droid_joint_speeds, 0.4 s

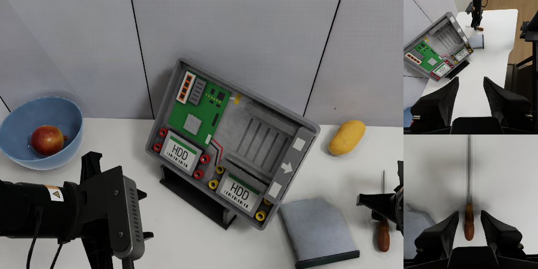R joints -7 117 -66 -4 35 13, 382 -349 25, 12 -3 -99, -25 -97 0, 46. L joints -21 66 -58 -30 56 68, 242 127 300, 34 -55 -76, -94 -28 -22, 51. Camera 28 19 774, 61 5 -79, 6 -100 -2

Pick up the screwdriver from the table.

[0.00, 0.02, 0.01, 0.00, -0.02, 0.00, 0.55, 0.00, 0.00, 0.00, 0.00, 0.00, 0.00, 0.48]
